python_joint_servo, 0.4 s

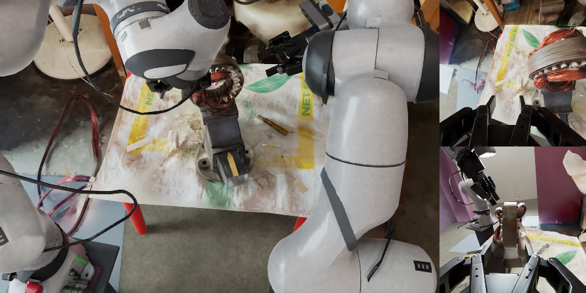R joints 9 41 -17 -88 64 68 -135, 544 -107 229, -48 84 -25, 88 46 -12, 64. L joints -43 -20 -1 -142 27 117 -76, 364 86 277, 26 32 -91, 34 -91 -22, 47. Camera -225 -139 993, 54 11 -83, 19 -98 0
right.servo_j([0.150, 0.720, -0.303, -1.529, 1.117, 1.187, -2.351])
right.gripper.move(0.064)
left.servo_j([-0.742, -0.351, -0.024, -2.474, 0.466, 2.038, -1.320])
left.gripper.move(0.047)

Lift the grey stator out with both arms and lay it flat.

right.gripper.move(0.065)
left.servo_j([-0.761, -0.223, -0.207, -2.445, 0.761, 1.942, -1.478])
left.gripper.move(0.053)
